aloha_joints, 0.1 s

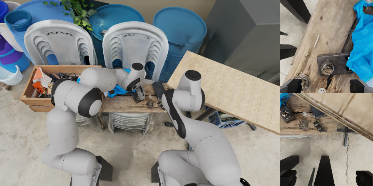R joints 0 -41 0 -159 -1 119 44, 323 -278 326, 1 -1 -100, 2 -100 1, 78. L joints -12 26 -20 -118 12 141 -108, 506 -32 140, -1 0 -100, 92 40 -1, 64. Camera -105 -43 1180, 50 -1 -87, 3 -100 2
[-0.211, 0.452, -0.341, -2.053, 0.217, 2.466, -1.887, 0.83, 0.000, -0.717, 0.000, -2.775, -0.016, 2.068, 0.772, 1.00]

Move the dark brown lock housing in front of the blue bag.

[-0.251, 0.497, -0.305, -2.018, 0.230, 2.479, -2.011, 0.87, 0.000, -0.717, 0.000, -2.775, -0.016, 2.068, 0.772, 1.00]
